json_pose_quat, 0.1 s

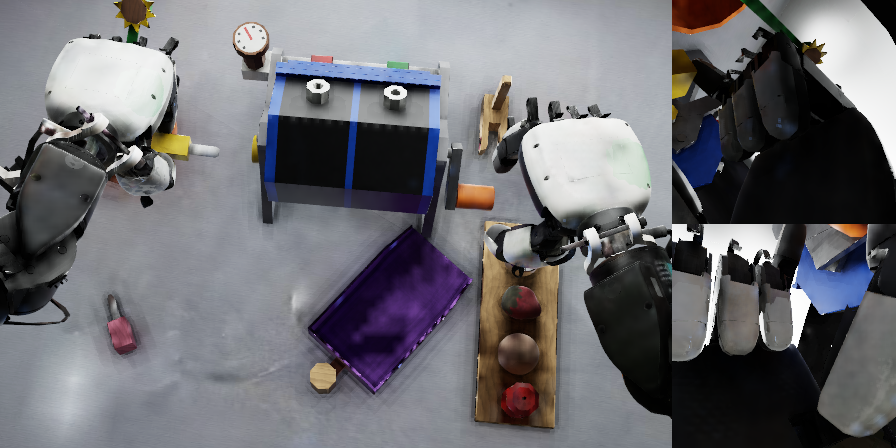R 491 -98 103, 10 77 -63, -99 -2 -17, 46, tips 43 109 69, 45 38 76, 27 74 5, 40 74 -9, 51 73 -27. L 510 211 97, 8 -64 -76, 100 4 7, 17, tips 36 -94 68, 35 -50 69, 12 -75 5, 24 -76 -10, 38 -78 -26. Camera 229 24 890, 27 3 -96, 11 -99 0
{"right": {"position": [0.491, -0.098, 0.103], "rotation": [0.351, -0.669, 0.607, 0.246], "gripper": 0.046, "thumb": [0.043, 0.109, 0.069], "index": [0.045, 0.038, 0.076], "middle": [0.027, 0.074, 0.005], "ring": [0.040, 0.074, -0.009], "little": [0.051, 0.073, -0.027]}, "left": {"position": [0.510, 0.211, 0.097], "rotation": [0.269, 0.659, 0.669, -0.214], "gripper": 0.017, "thumb": [0.036, -0.094, 0.068], "index": [0.035, -0.050, 0.069], "middle": [0.012, -0.075, 0.005], "ring": [0.024, -0.076, -0.010], "little": [0.038, -0.078, -0.026]}}

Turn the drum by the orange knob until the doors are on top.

{"right": {"gripper": 0.044, "index": [0.045, 0.037, 0.076]}, "left": {"position": [0.519, 0.198, 0.083], "rotation": [0.274, 0.629, 0.681, -0.256], "gripper": 0.000}}
